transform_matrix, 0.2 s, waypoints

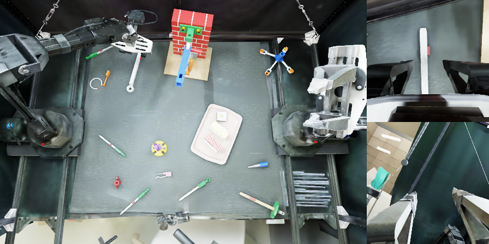R -73 -202 576, -42 76 49, 84 12 53, 41. L 318 165 68, 25 -5 -97, -23 -97 -1, 45. Camera -165 -10 877, 23 -1 -97, -1 -100 1
right matrix: -0.341 0.841 -0.420 -0.073 -0.634 0.125 0.764 -0.202 0.695 0.527 0.490 0.576; gripper: 0.041
left matrix: 0.941 -0.230 0.247 0.318 -0.225 -0.973 -0.047 0.165 0.251 -0.012 -0.968 0.068; gripper: 0.045

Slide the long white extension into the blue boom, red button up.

right matrix: -0.338 0.847 -0.411 -0.070 -0.622 0.127 0.773 -0.195 0.707 0.517 0.483 0.574; gripper: 0.042
left matrix: 0.944 -0.229 0.239 0.318 -0.228 -0.973 -0.032 0.173 0.240 -0.025 -0.970 0.056; gripper: 0.046
